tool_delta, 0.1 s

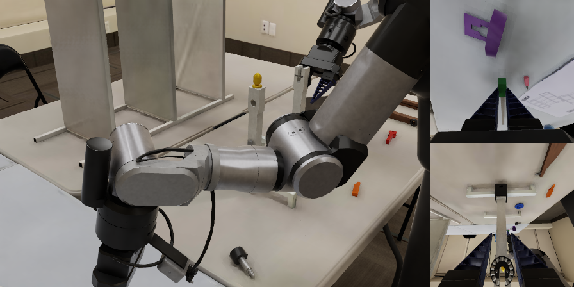R 238 462 1175, -44 74 -50, 76 1 -65, 43. L -174 599 594, -18 98 4, -18 0 -98, 16. Camera 640, 0 45 89, 100 0 0

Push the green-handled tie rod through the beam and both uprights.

R500500500500500500501 L491501479499498500484
